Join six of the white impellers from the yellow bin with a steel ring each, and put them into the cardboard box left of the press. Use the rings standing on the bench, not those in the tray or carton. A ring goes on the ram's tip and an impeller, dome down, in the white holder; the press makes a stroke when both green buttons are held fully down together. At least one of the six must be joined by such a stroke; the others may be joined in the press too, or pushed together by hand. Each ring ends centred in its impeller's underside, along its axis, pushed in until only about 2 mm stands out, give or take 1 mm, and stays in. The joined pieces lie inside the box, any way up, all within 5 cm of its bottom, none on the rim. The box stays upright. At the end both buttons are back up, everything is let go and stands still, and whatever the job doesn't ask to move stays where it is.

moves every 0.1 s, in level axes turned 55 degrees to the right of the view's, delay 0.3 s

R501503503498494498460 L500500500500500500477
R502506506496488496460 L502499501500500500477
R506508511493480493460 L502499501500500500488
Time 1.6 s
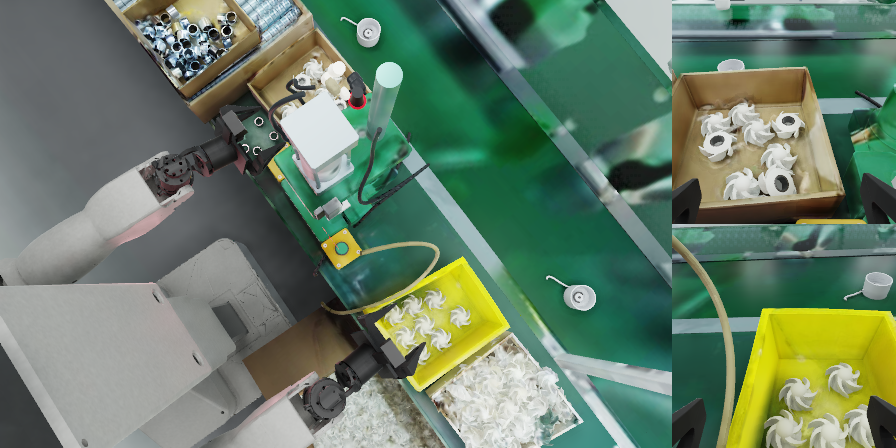C562 R573648325498535594600503501089e571641167 L454649326501534594600500500089e459641167

R510509515491476491475 L502499501
R508511517489470489491e594494542 L502499501
R508513518488466488500e605485554
R510516520486461486500e615475567 Le493500500
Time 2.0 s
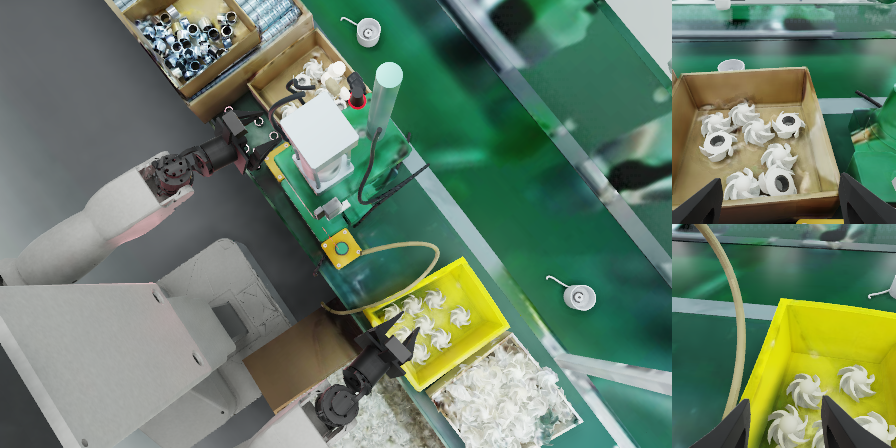C562 R573650327484541590598499518035e583641170 L454649326500534594600500500065e459641167

R512519523484456484500e622465581 Le493500500
R515525526482451483500e624454597
R521530531480447481500e621445612
R526531532480449480500e608443614
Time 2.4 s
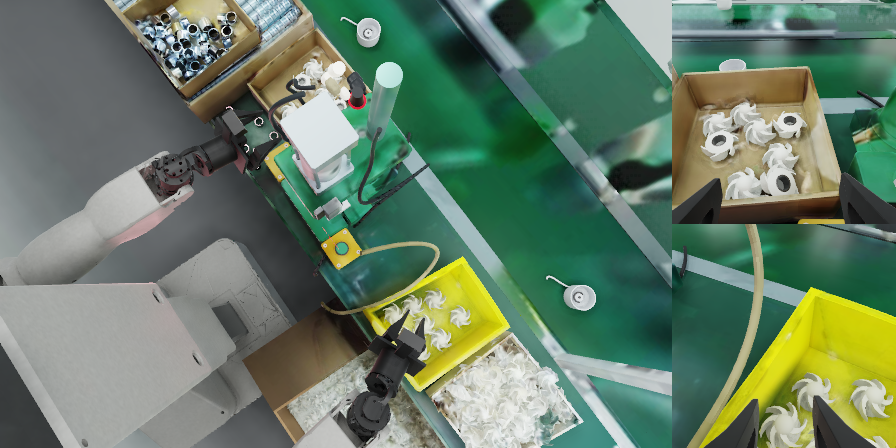C562 R572654330465550579590494544030e604640181 L453649326500534594600500500066e458641167

R532528530482455481500e592445606
R538526530483458481500e578447602
R542523528485464482500e562451591
R542521526487467484500e548456583
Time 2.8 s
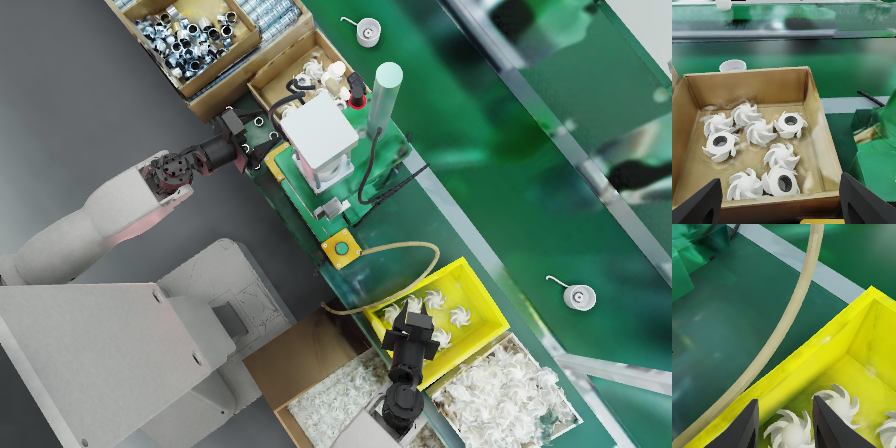C562 R568660334446560559571494570030e623634197 L453649326500534594600501500066e457641167

R539520525488470485500e535462576
R536515523490475487500e525469565
R531511520492480489500e517475554
R525506517494486492500e510482540
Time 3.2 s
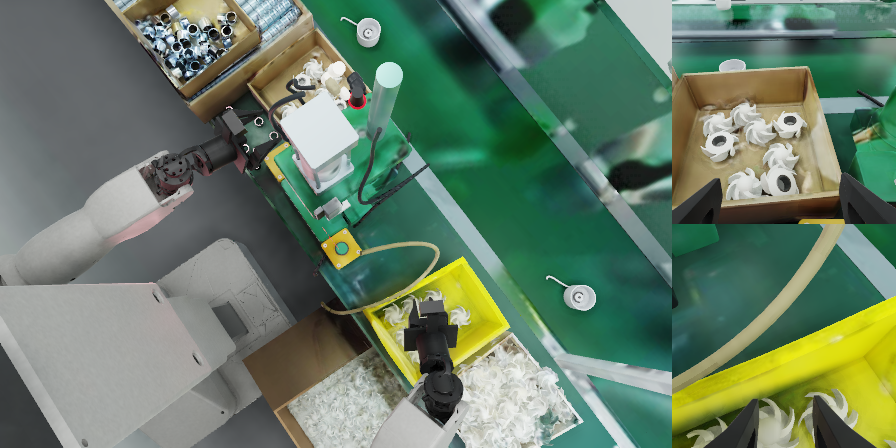C562 R571666339439571536547496588030e635627215 L453649326500534594600500500066e457641167

R518502515497491494500e505488528
R511496512500497497500
R503495505
hold
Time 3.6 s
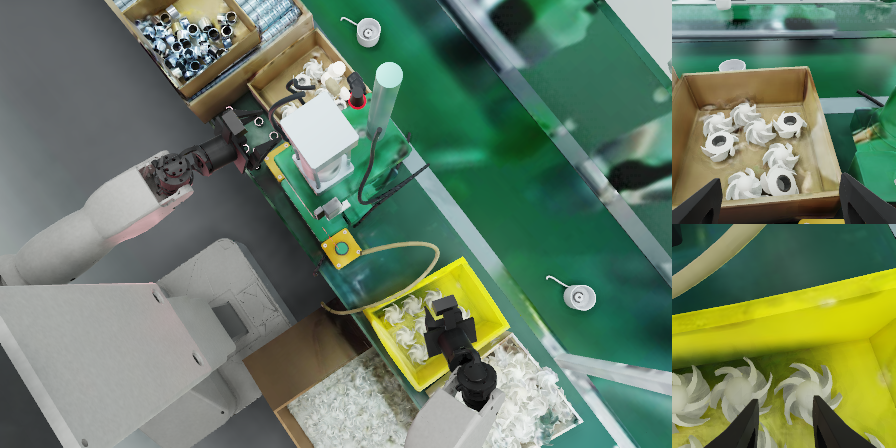C562 R578671343441579517528500596030e640621229 L453649326500534594600500500066e457641167

hold
hold
Re509490504
Re519479508
R503498501e524471511
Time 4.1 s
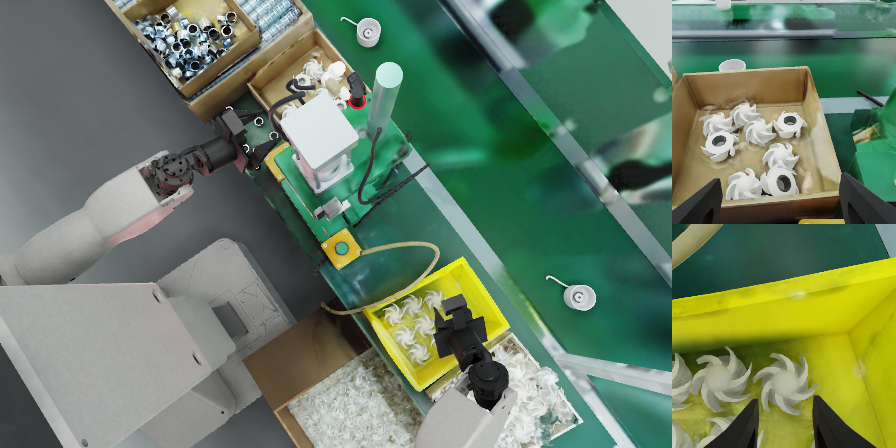C562 R580670345442580517526499596030e641618233 L453649326500534594600500500066e457641167

R508492508e524467514
R505494505e524465515
R501502499e523463515
R502503497e522462515
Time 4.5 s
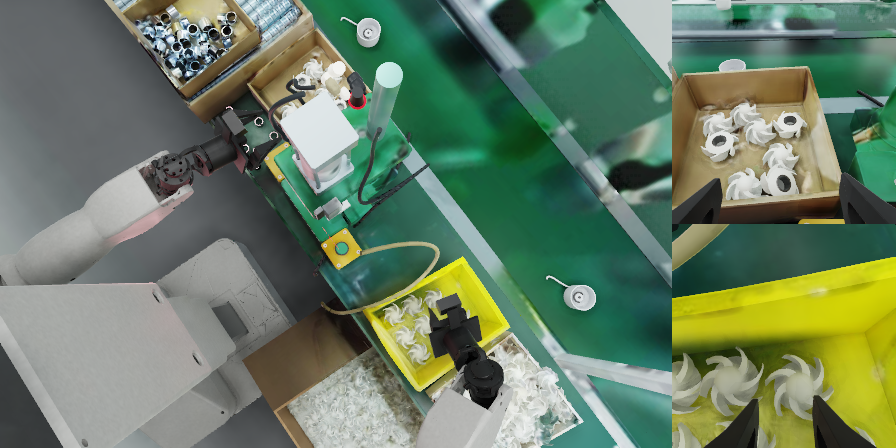C562 R579671344442580515526500597030e646613235 L453649326500534594600500500066e457641167

R504502498e521462516
R507497503e519462516
R509498503e517463515
R506500500
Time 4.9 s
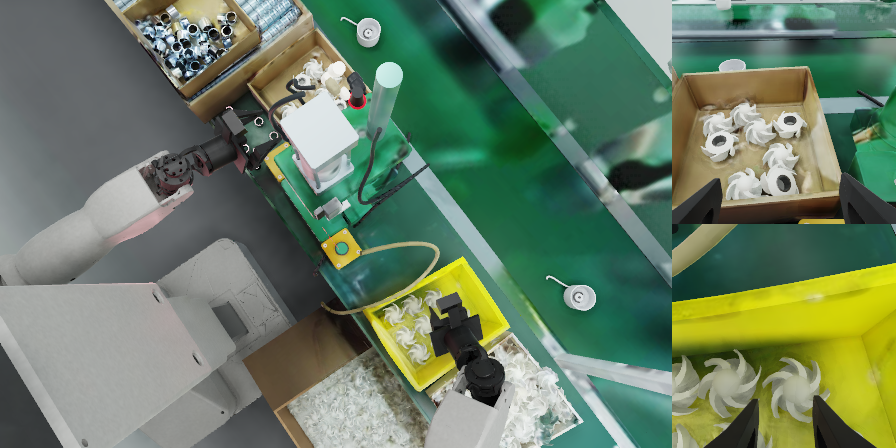C562 R578671344442580514525501597030e653603240 L453649326500534594600500500066e457641167

R504504496
R502506495
R499509492
R500505496
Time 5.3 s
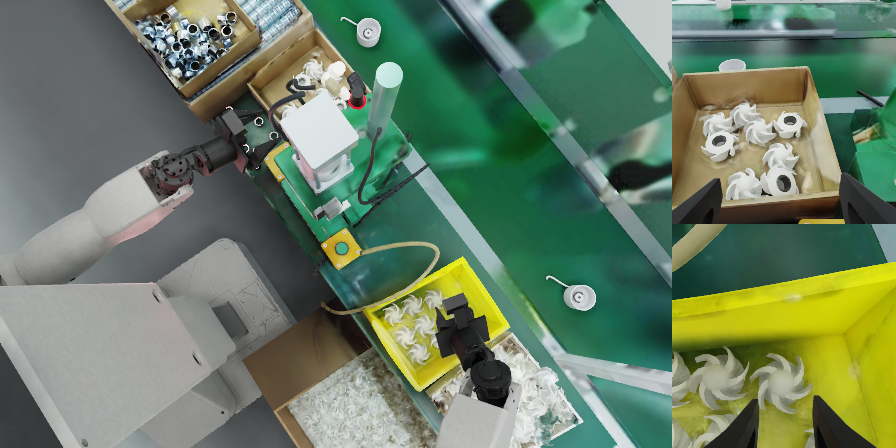C562 R580668347442580517526498597030e657594244 L453649326500534594600500500066e457641167

hold
R501498502
R501501499
R500503497
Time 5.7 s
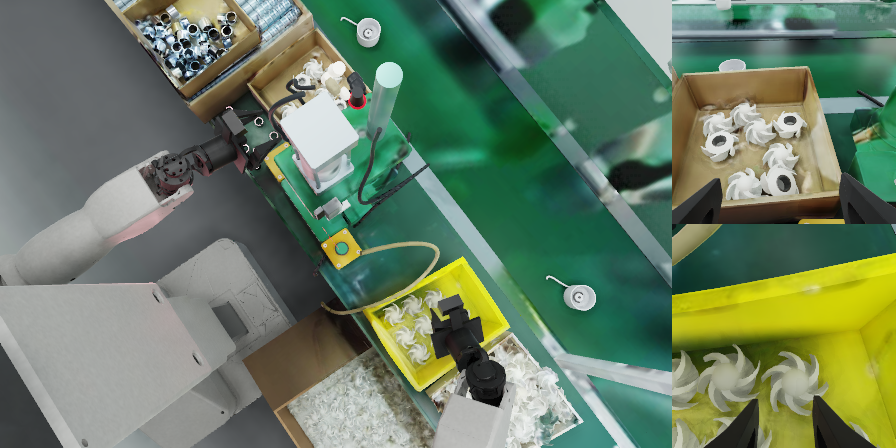C562 R579671344442580515526500597030e657593244 L453649326500534594600500500066e457641167

R499503497
hold
hold
hold
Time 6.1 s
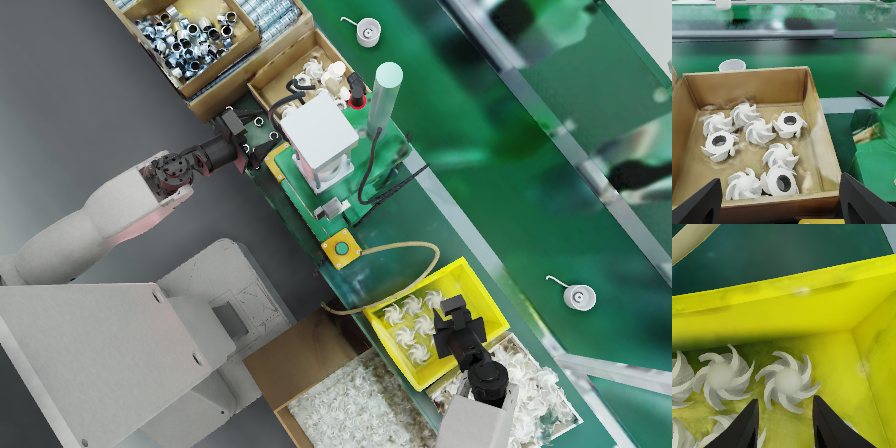C562 R580670345442580516526500597030e657592245 L453649326500534594600500500066e457641167

R494509502499500497500
R489517505498500493500
R487519507498500493500
R485515507499499497500
R493513504
R499513501
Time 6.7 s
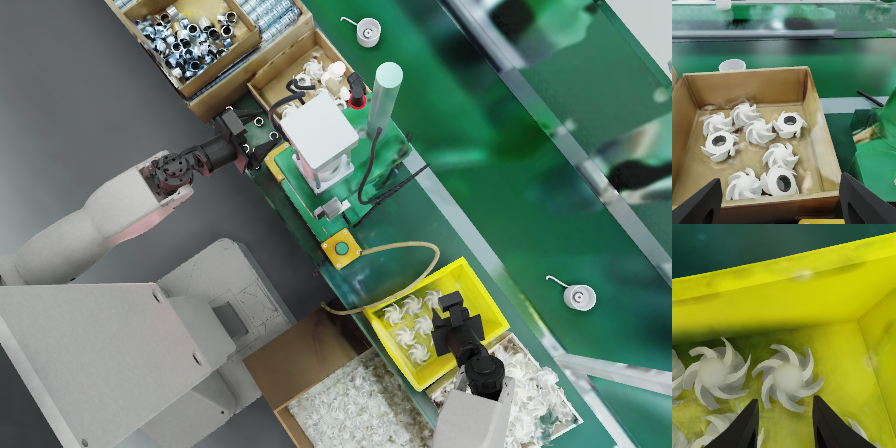C562 R579675345447583514527500596030e656594246 L453649326500534594600500500066e457641167

R502510500
R501507500
R500505499500500499471
R499504499500500499470
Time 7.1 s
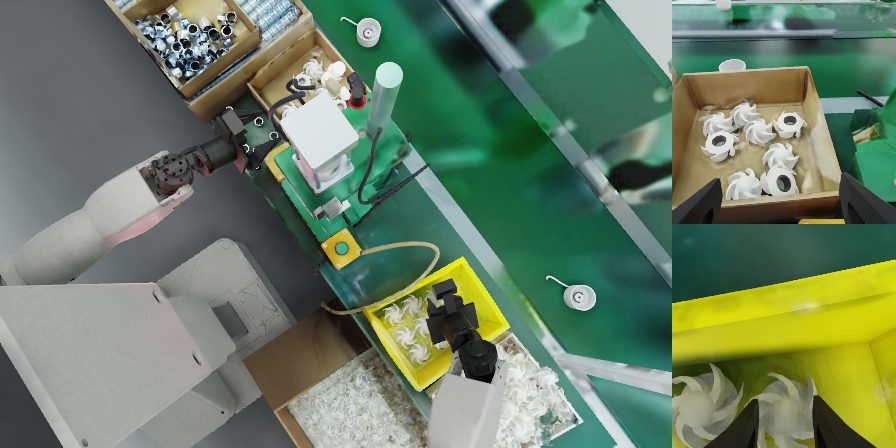C562 R575679347448584514526500596030e652597249 L453649326500534594600500500066e457641167

R500504498500500499483
R500504498500500499483
R500504498500500499483
R501501503
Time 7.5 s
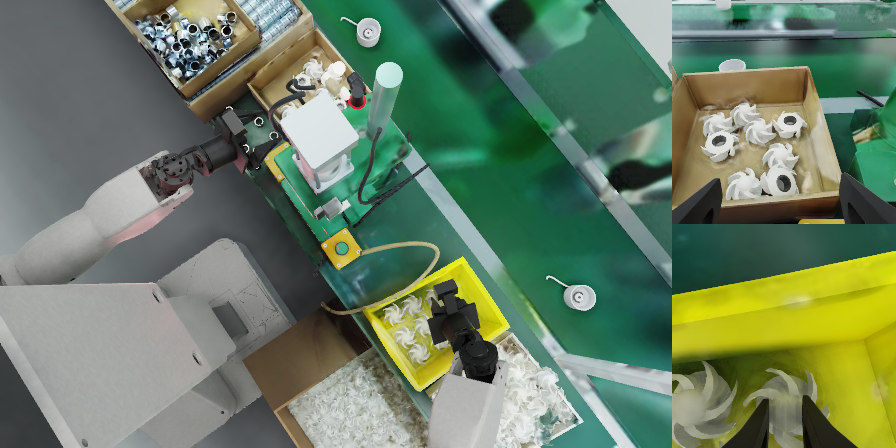C562 R576680347448584514526500596018e652597250 L453649326500534594600500500066e457641167

R502497509
R503498510
R504499511
R504501508
R504501506
R503501504500500499514
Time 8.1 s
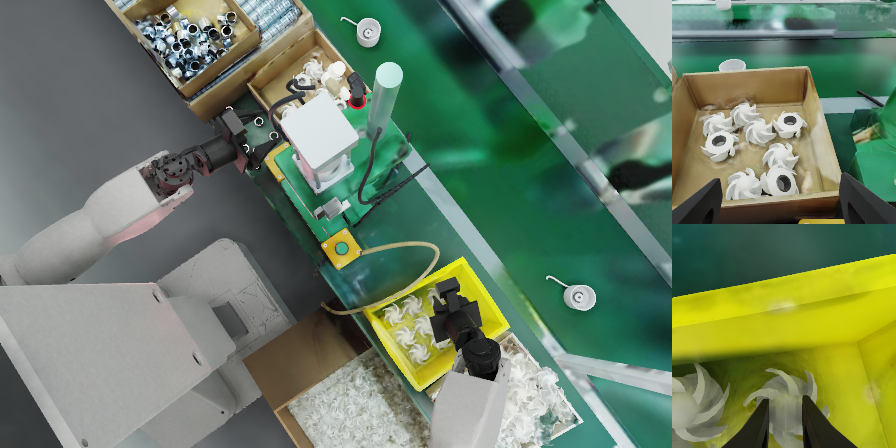C562 R576680349448584514526500597018e651598251 L453649326500534594600500500066e457641167

R502500502500500500507
R502500501500500500506
hold
hold
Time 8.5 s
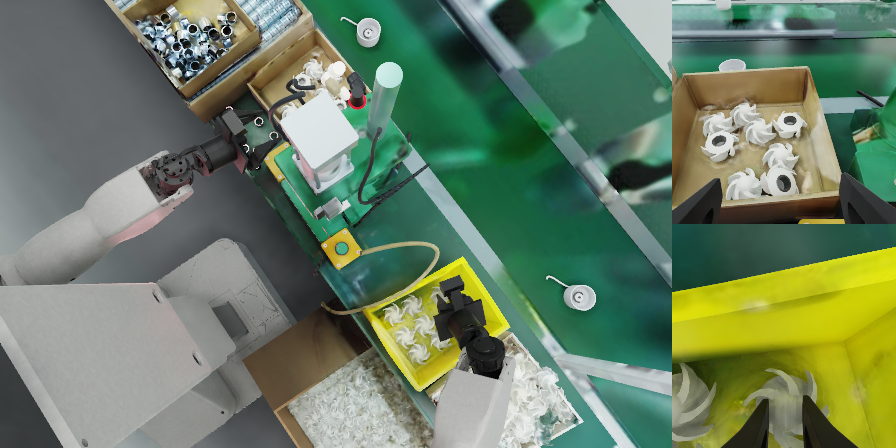C562 R576679351448584514526500596022e651598252 L453649326500534594600500500066e457641167

hold
R503489501
R506478500
R509479499500500499537
R511482501500500498537
R509489501500500499524
R504492499500500500506
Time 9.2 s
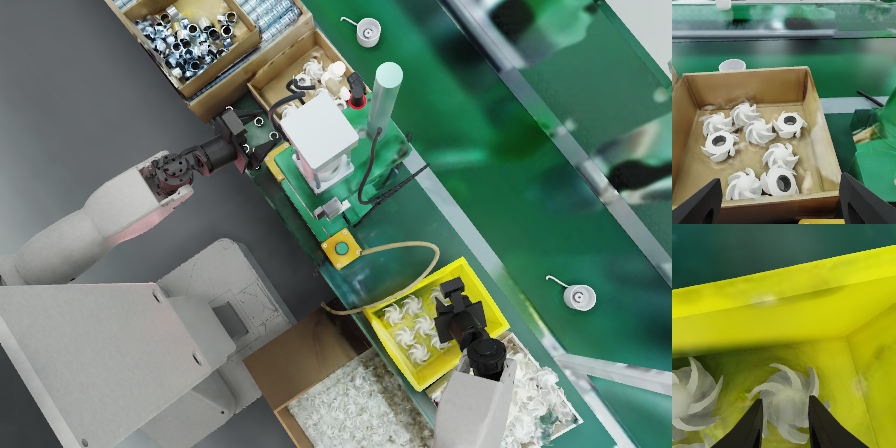C562 R577677350449585513526500597032e652597251 L453649326500534594600500500066e457641167

R501495499
R499496499
R499497500
R499497500
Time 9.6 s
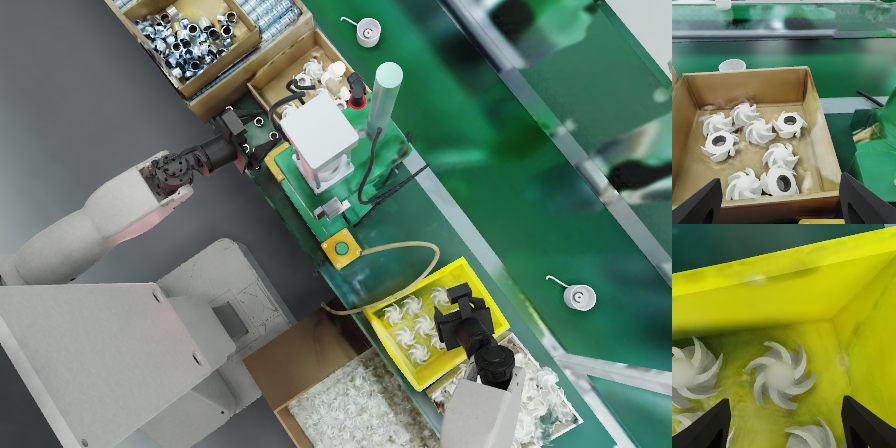C562 R581674350451586514527500596062e654594250 L453649326500534594600500500066e457641167

R499498500
R499498500
R499498500
hold
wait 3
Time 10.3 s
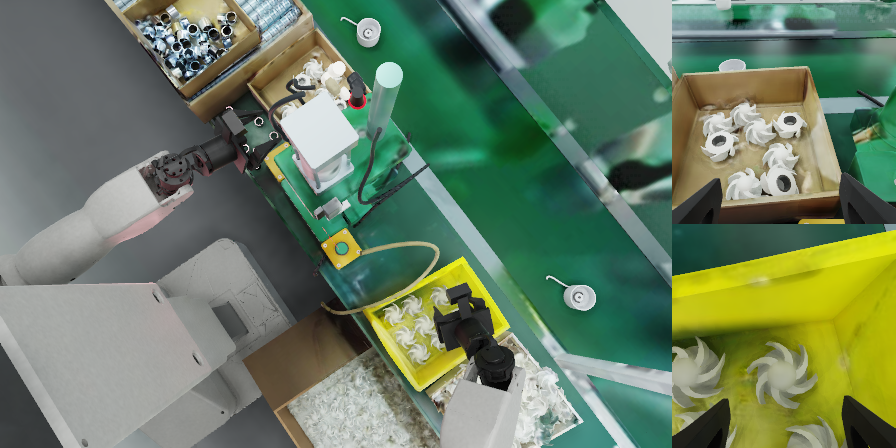C562 R581673350450586514526500596062e654594250 L453649326500534594600500500066e457641167

R494511500
R488522500
R486526501
R485527498
R491521498
R497515501
R500510501
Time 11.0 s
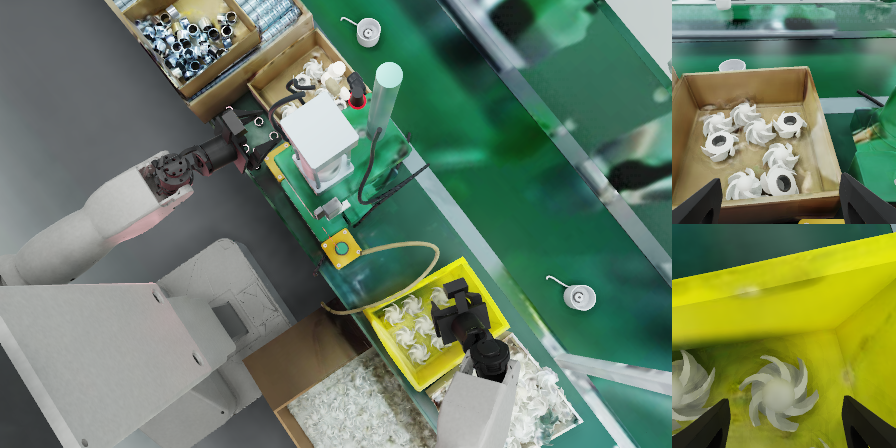C562 R578679351450586514527500596062e651597252 L453649326500534594600500500066e457641167

R501508501
R500505500501500500460 L500500493494504501500
R500504500501500500460 L500500486489508503500
R500503499500500499460 L500495479482515506500
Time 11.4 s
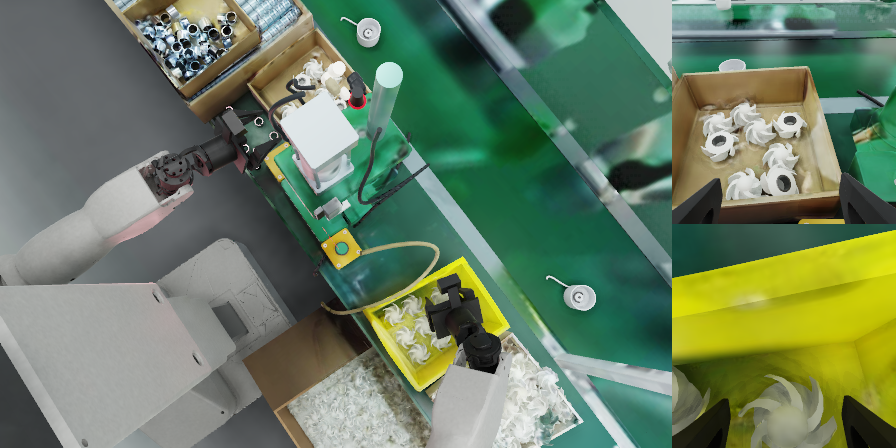C562 R576683351450586513526501596062e649599253 L453649326500534594600500500066e456641167

R501503499500500499460 L499495474476518508500
R500503500500500499460 L498495469473521509500e358467528
R501503500 L500494467471523510500e289417563
R501488500 L503497457465526507500e269385584
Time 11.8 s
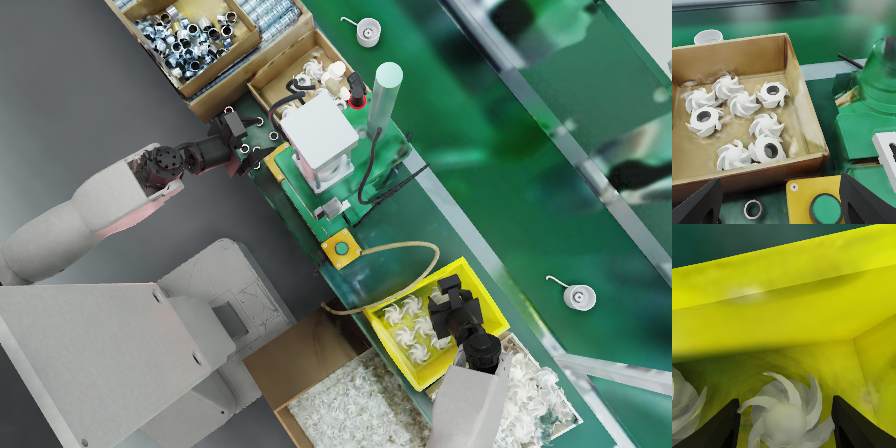C562 R576684351450585514526500596051e649600252 L455650320510552585599502487066e447640167

R503472500 L508500442455531505500e260354605
R502458488500503501490 L516499438457525492500e284361588
R506450480501506501490 L523499435459519480500e309368568
R505451463502507502490 L530500432462512468500e335377547
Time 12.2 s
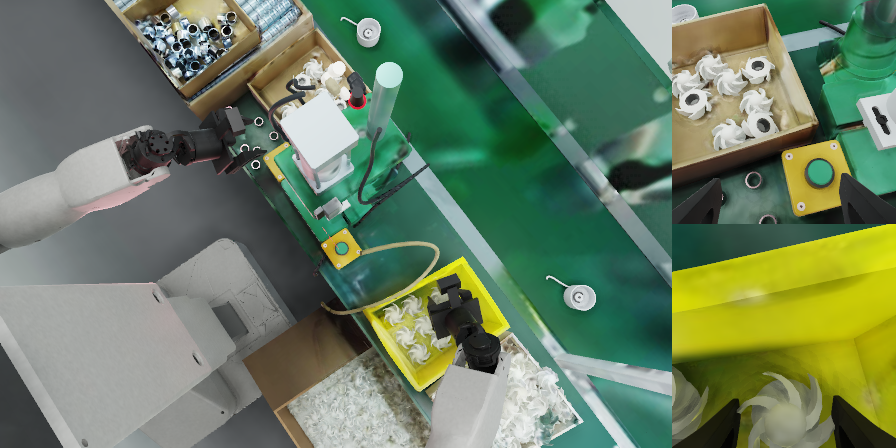C562 R575683350451586513526500596051e650598252 L456648317518561577597501476066e425636171

R502459451500508502490 L536500432465505456500e364391524
R500479459498505502490 L531501437467503460500e380397523
R485482462501501508490 L535503438470496452500e413418500
R470478463505500515490 L538501444474489445500e449441479
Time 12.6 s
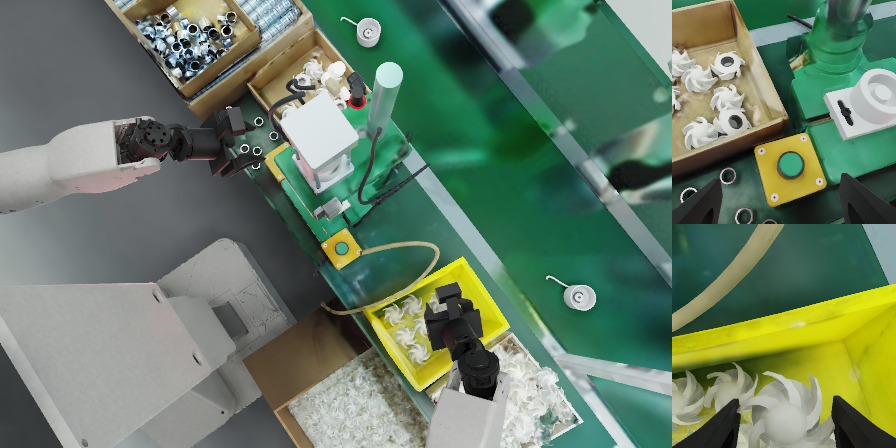C562 R576663342450584520534498594051e659590244 L460645315531564570594490468066e405628176

R450475452506496523490 L540499450479483441500e486465460
R450486452506495524490 L538499459484478442500e521488445
R449490457507495525490 L535499469489476447500e548506438
R443486456507495526490 L531500477493477454500e565515440
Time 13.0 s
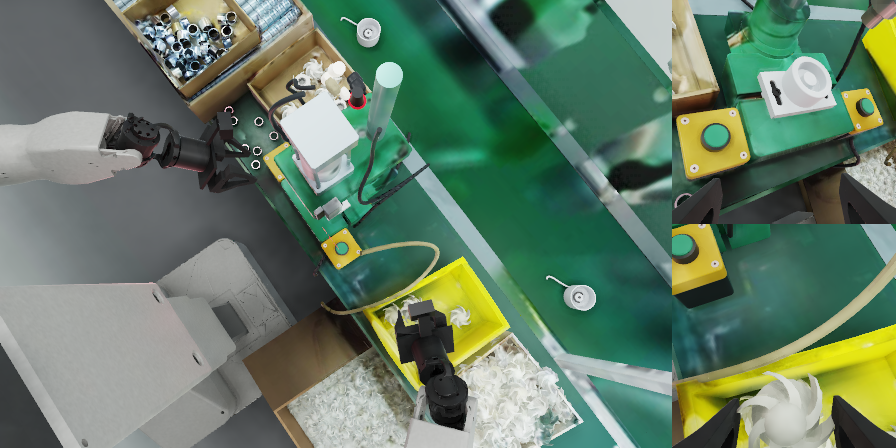C562 R567653328438574525536499593051e665584233 L469644304553558561584453472066e391616174

R441486460507494527490 L527498486496477459500e572517446
R440487465507494528490 L526495489498477459500e576515451
R441488478506494527490 L527494490499476458500e580512454
R459493489503496518490 L519497492499482470500e558508468
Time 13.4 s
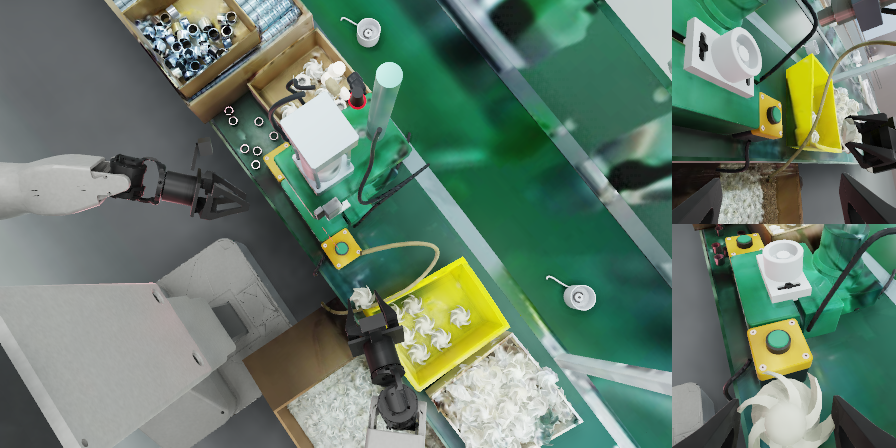C562 R547647311415545527530500595051e665586226 L482643294565531569547412495066e402615157

R462493495503496517490 L520499491498482469500e560505470
R472492496503497514490 L511500495499489481500
R466493499503497516490 L508501497499492487500
R471493497502497514490 L502499499500496494500
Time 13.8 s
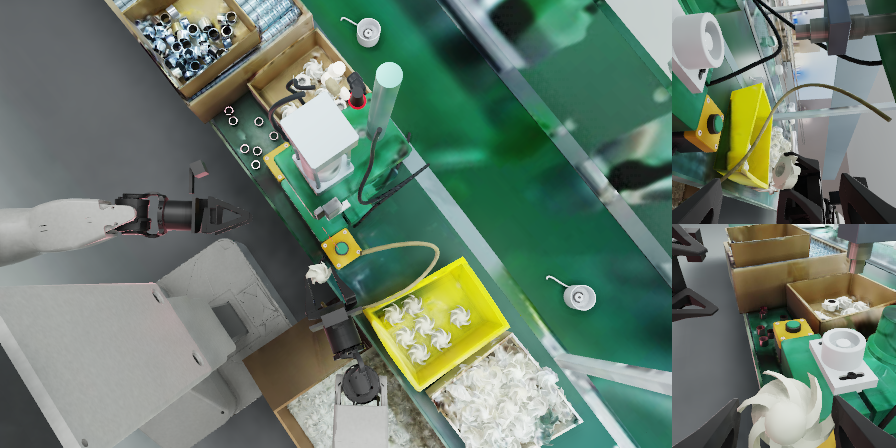C562 R526644303404514522523502597051e658600226 L490640291556506583508400502066e421619146

R466494498502496516490 L504499498500494491500
R472494497502496513490 L503499498500495493500e503500499
R473495500502498513490 L505501498499496493500e501500499
R471492499502497514490 L503500498500498495500
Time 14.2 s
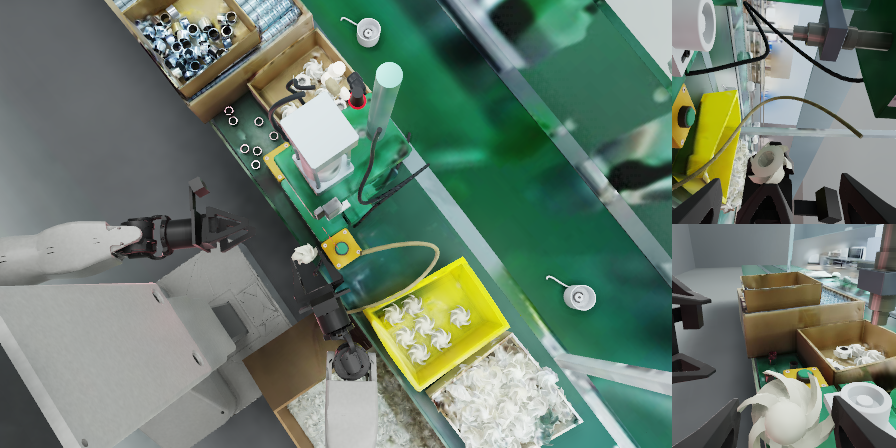C562 R515641302402494518518501598051e650611228 L493640290548498588490401503066e432619141

R476494499501497512490 L500500500501497496500
R481495500501498509490 L501500499500497497500
R489495501501499506490 Le492500503
R494497502500500504490 Le485500506
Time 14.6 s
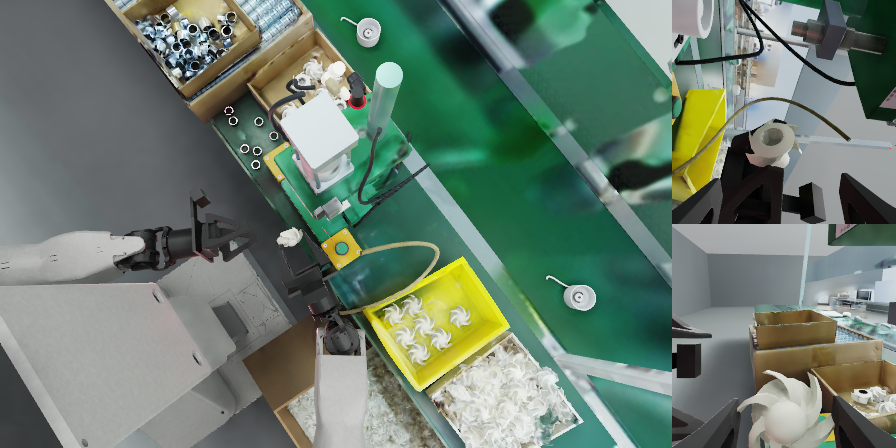C562 R505639301404477513514500599051e640620230 L495640289543494590480402503066e434619140

R498498502
R500498501 L498499502
L497499502
hold
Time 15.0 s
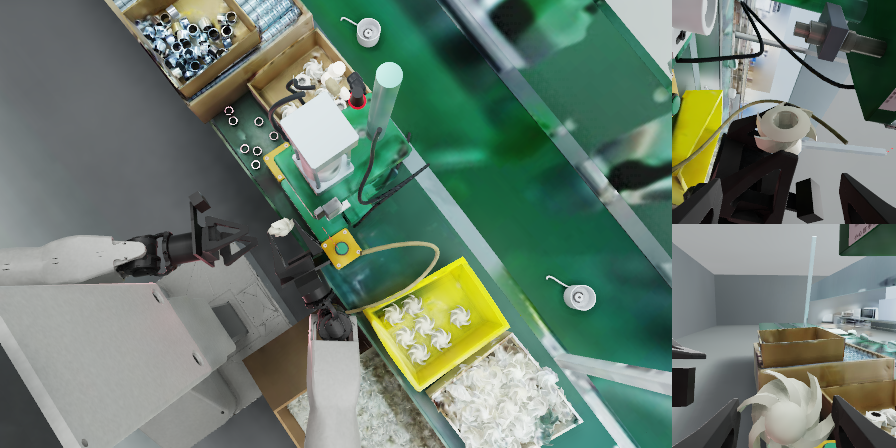C562 R500638301405470512512500599051e635625231 L497640288542494591477403504066e433619140

hold
hold
L504499513500500499500
L509497526
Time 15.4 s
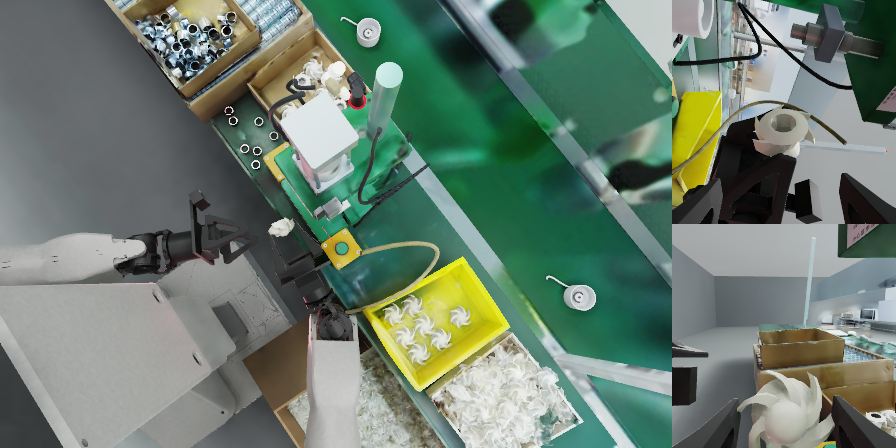C562 R500638301406469512512501599051e635625231 L496640288541493591478403503066e433620141

L511495534501500499500
L512493533501500498500
L509496525
L507498517
L505499510
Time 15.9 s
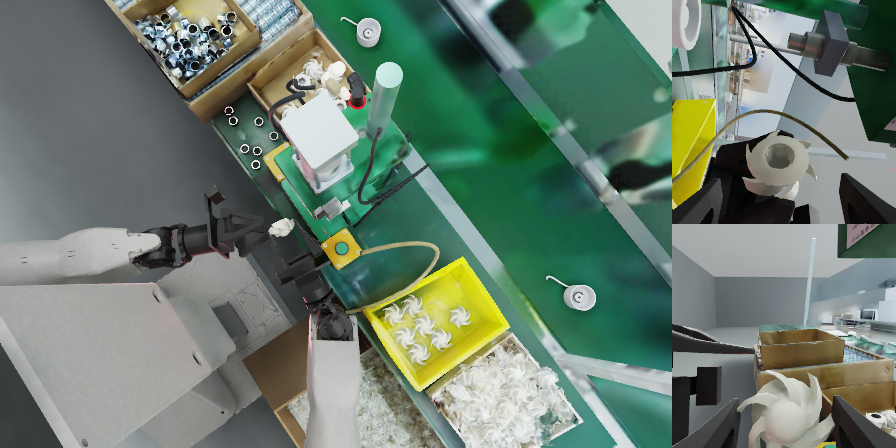C562 R500638301406469512512501599051e635625231 L498639298541492591477403502066e435626147

L505501506
L503501503499500500460
L502501501499500500460
L500500500500500500460e496500502
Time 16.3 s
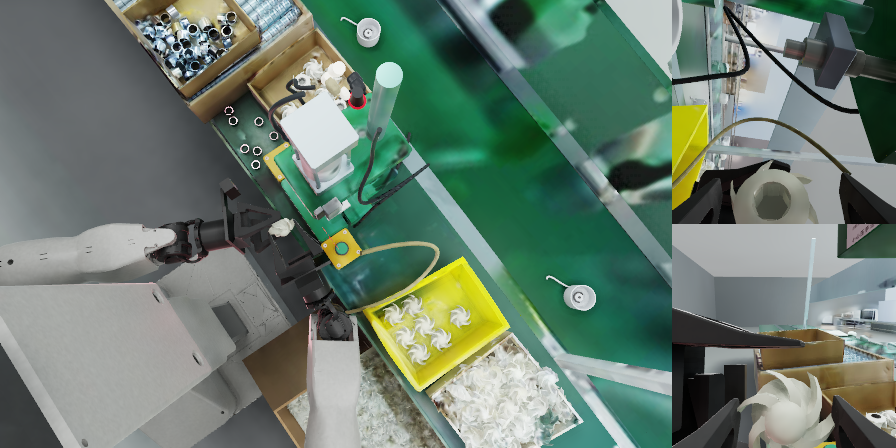C562 R500638301406469512512501599051e635625231 L500638304541491591476403501066e438631153

L500500500500500500460e495500502
L500500500500500500460
L500499500500500500460
hold
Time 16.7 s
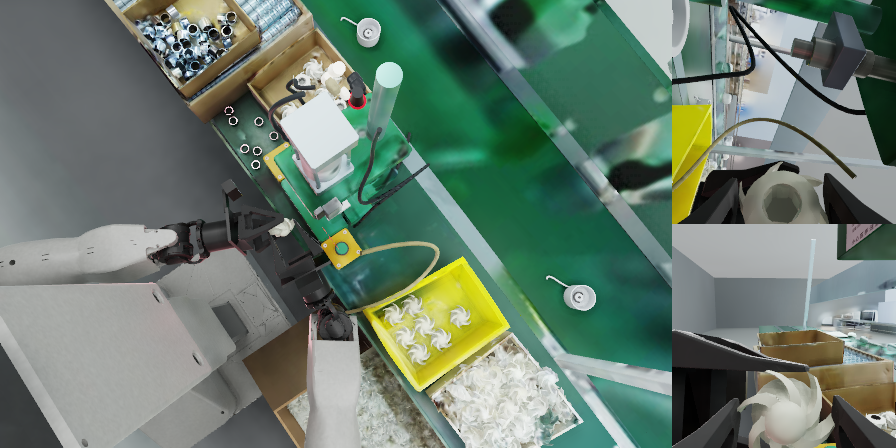C562 R500637301406469512512501599051e635625231 L501639305541493591476403503047e439631154

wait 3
R500500500500500500519
R500500500500500500519
R500500500500500500517
hold
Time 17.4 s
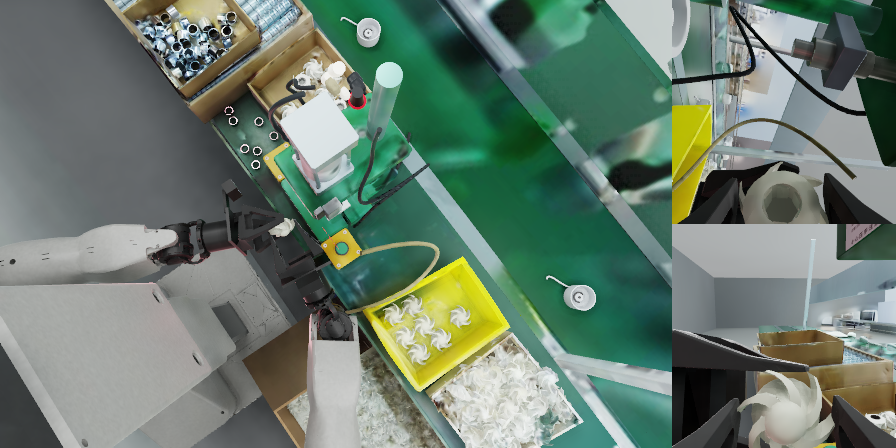C562 R500637301406469512512501599051e635625231 L501639305541493591476403503047e438631154

hold
hold
hold
R512504499
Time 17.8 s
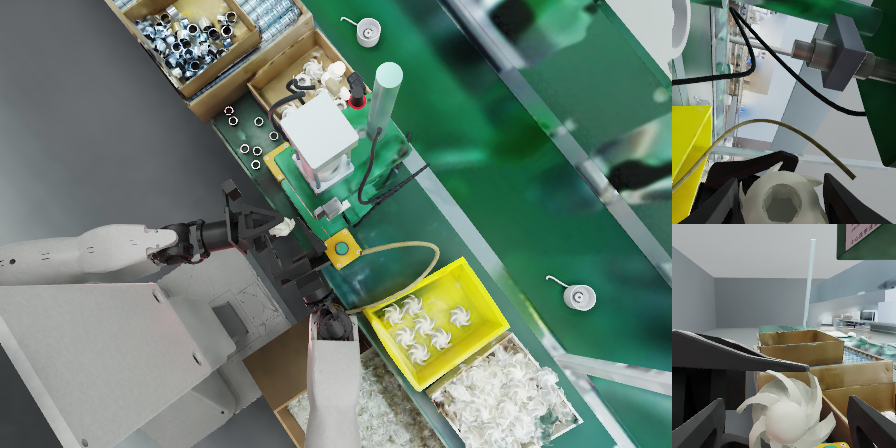C562 R500637301406469512512501599068e635624231 L501639305540493591476403503047e438631154

R524508499
R536517496500500498500
R542525494500501496500
R531534486499502493473 L498500502502501507490
R517541481498503490473 L496501504504501514490
R506536481498503491485e503501479 L492503507506502523490
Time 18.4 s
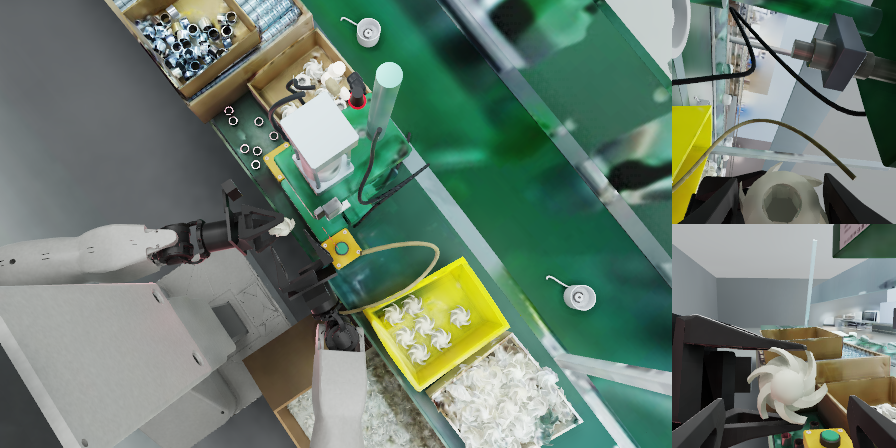C562 R509641300406469511512500599068e639622229 L501639305540493591476403503047e438631154

R500528482498501493500e499504482 L491504508507503529490
R500519489498502495500 L490503510508503533490
R500514492499501496500 L489503511509503534490
R500508497 L490503511509504534490
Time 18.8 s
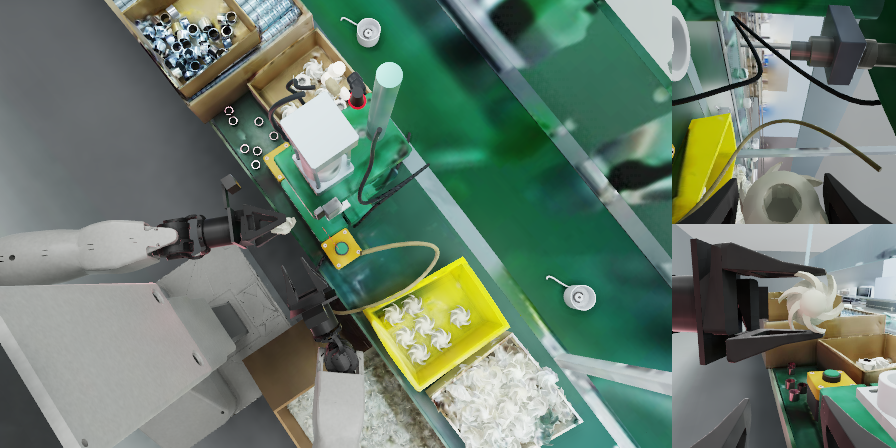C562 R516654294403481515515500599039e644619223 L500641306544498590499400498047e432632157

R500506497 L490504510509504534490e473498520
R500504499 L490504510509504534490e476497519
R500502500 L490504510508503534490
L491503510509504534490
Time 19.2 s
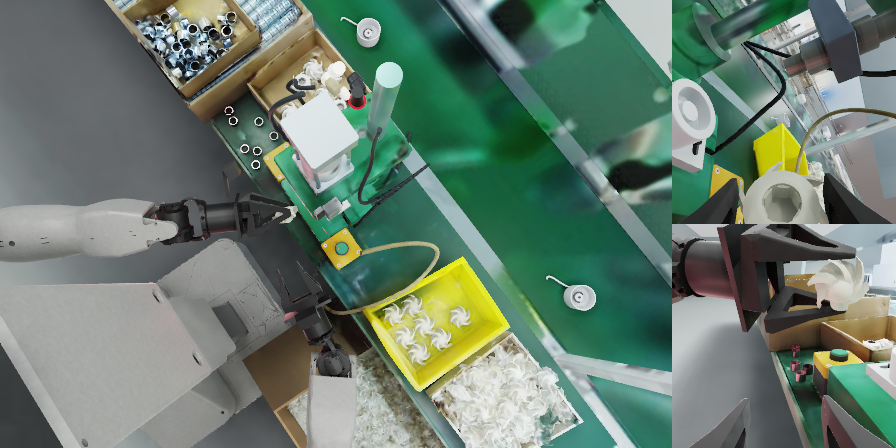C562 R516659291402485516516500599040e643619220 L495643310546510588546413486047e419631166

L489502511509504534490
L491508516509503534490
L496512520508504532490
Re498503494 L502512522506503525490
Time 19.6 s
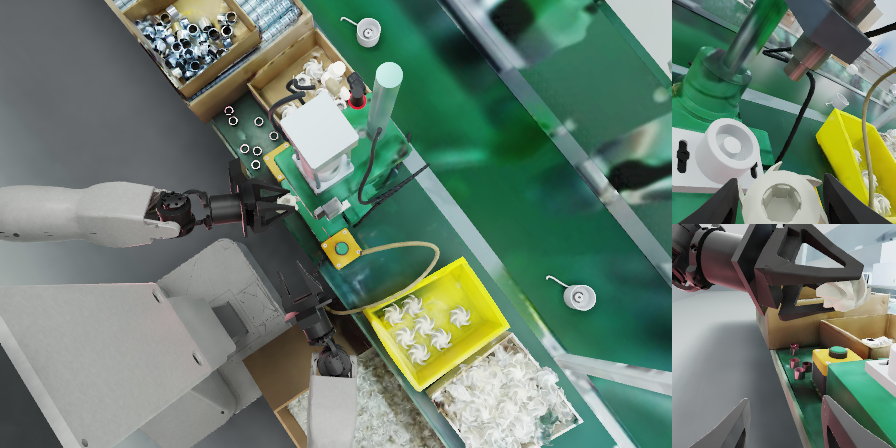C562 R516659291402485516516500599040e643619220 L491646313542522588581447474047e410630174

Re498503493 L502512524505501520490e506511525
L504507518504501513490e509510517
L504506513503500508490
L502504508502500505490
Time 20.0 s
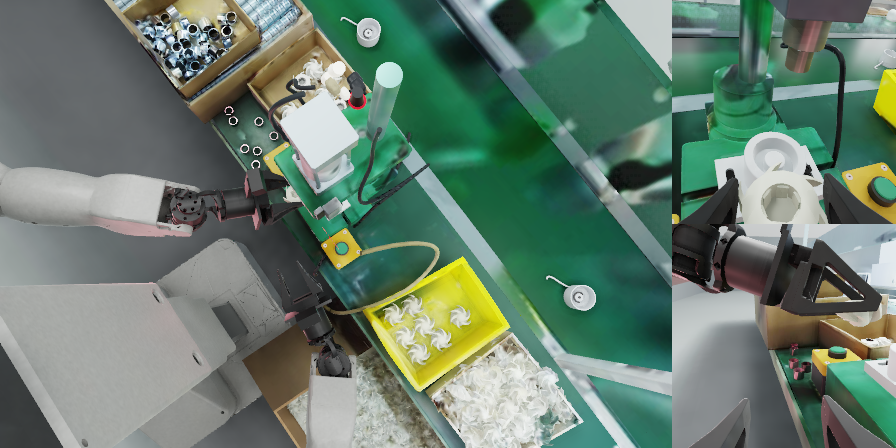C562 R516659292403485517517500599040e643620219 L490651320536529589593487466047e404630185

L501504506501500504490
L500502504
L500500503
hold
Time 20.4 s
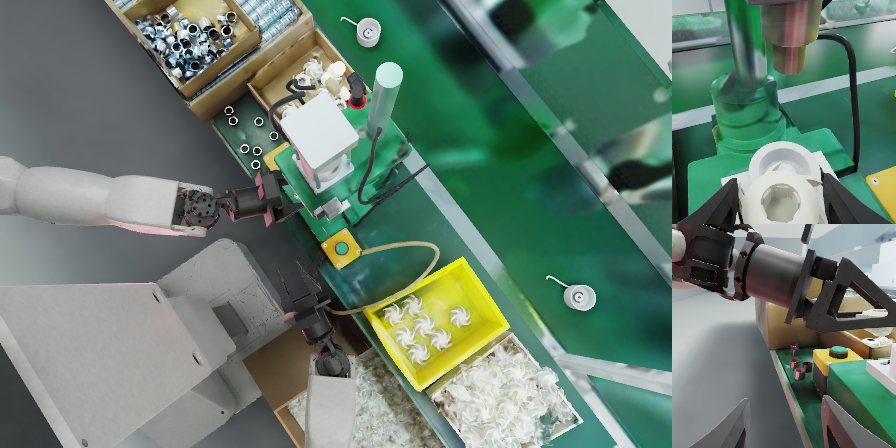C562 R515659291402485516517500599040e643620218 L492653324534530589594499465047e406633190

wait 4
L505501508
L510501517
L512501522
L510499522
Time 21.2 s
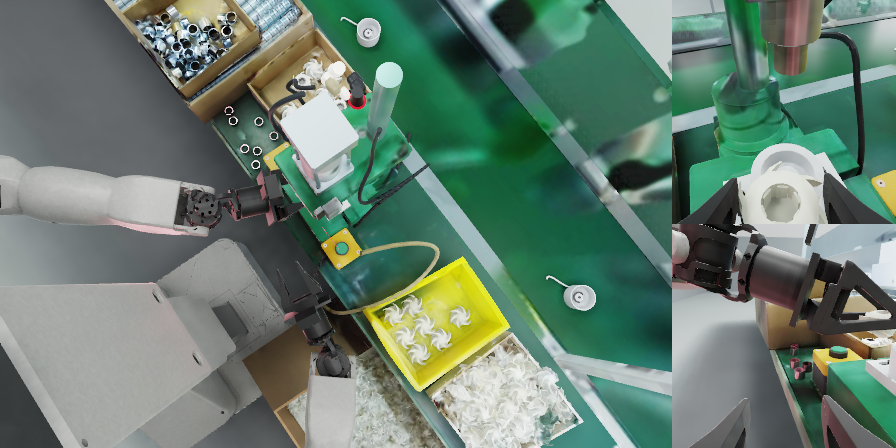C562 R516659291402485516516500599040e643620218 L492654325533530589594500465047e407634191

L506503514
L504506507
L502506502
L502506500
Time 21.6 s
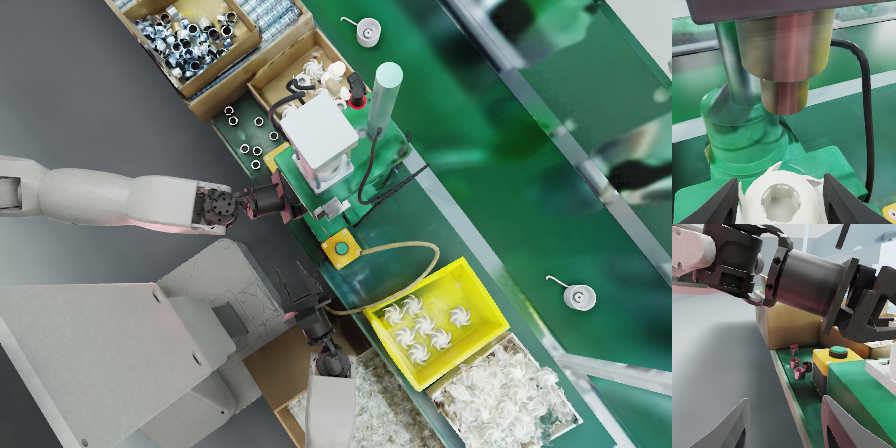C562 R516659291402485516516500599040e643620218 L495655333532530590594501467047e412637197

L502503499500501499522
L501500500500500499522
L501499500500500499520
hold
